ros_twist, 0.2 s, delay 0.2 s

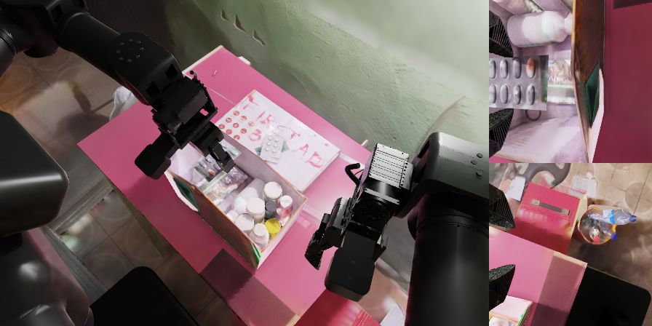R 372 -315 217, -18 -8 -98, -38 93 -1, 44. L 407 36 132, 22 1 -98, -4 100 0, 60. Camera 150 -336 876, 34 37 -86, 72 -70 -1

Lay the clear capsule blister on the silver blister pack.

right_twist: {linear: {x: 0.000, y: 0.000, z: 0.000}, angular: {x: 0.00, y: 0.00, z: 0.00}}
right_gripper: {position: 0.045}
left_twist: {linear: {x: -0.004, y: 0.000, z: -0.174}, angular: {x: 0.00, y: 0.00, z: 0.00}}
left_gripper: {position: 0.053}
